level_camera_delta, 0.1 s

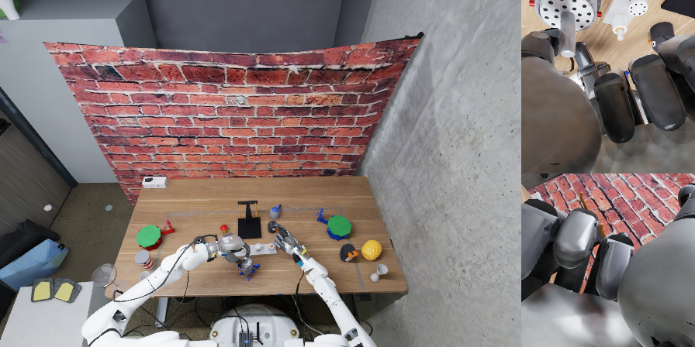R 59 1122 624, -79 -60 9, 39 -61 -69, 61, tips -73 -128 230, -69 -203 231, -30 -140 134, -6 -137 140, 10 -146 127. L -77 1162 489, 32 93 -18, 46 1 89, 10, tips -53 160 214, -54 179 215, -28 153 120, -7 157 116, 12 162 110. Camera 1339, -1 76 65, 100 1 0

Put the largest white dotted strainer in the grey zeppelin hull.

R500500500500500500503t500500500i500500500m500500500 L502503497503500502490t500500500i500500500m500500500
